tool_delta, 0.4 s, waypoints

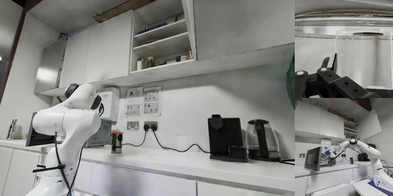R -680 38 1413, 11 33 94, -99 -1 12, 88. Camera 529, -1 -25 97, 100 -3 0

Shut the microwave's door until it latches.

R522492370502498499496
